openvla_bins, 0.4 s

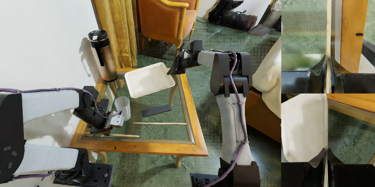R 181 -132 808, -64 3 77, 76 18 62, 4. L -147 181 587, 54 61 58, -9 73 -68, 6. Camera 567, -5 -69 -73

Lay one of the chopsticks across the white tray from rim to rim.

126 142 131 115 123 131 58 148 77 82 127 105 103 0
